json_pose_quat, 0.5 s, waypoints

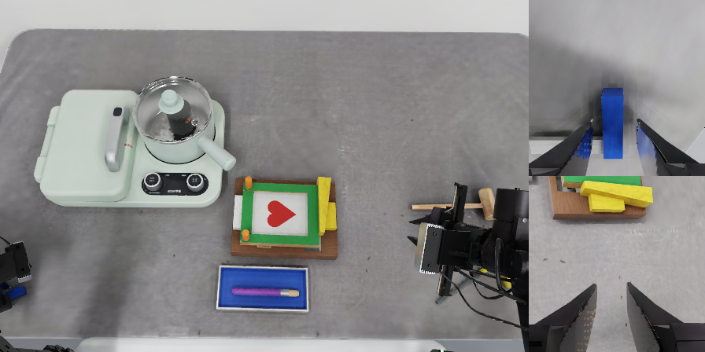R 237 -261 173, 45 37 -81, 89 -15 42, 22. L 150 480 21, 1 1 -100, -90 -43 -1, 30. Camera 8 12 849, 44 -2 -90, 1 -100 3
{"right": {"position": [0.237, -0.261, 0.173], "rotation": [0.017, 0.695, 0.651, 0.305], "gripper": 0.022}, "left": {"position": [0.150, 0.480, 0.021], "rotation": [0.008, -0.847, 0.532, 0.001], "gripper": 0.030}}

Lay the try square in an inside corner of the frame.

{"right": {"rotation": [0.012, 0.694, 0.652, 0.304], "gripper": 0.023}, "left": {"position": [0.150, 0.480, 0.020], "rotation": [0.008, -0.848, 0.530, -0.002], "gripper": 0.000}}
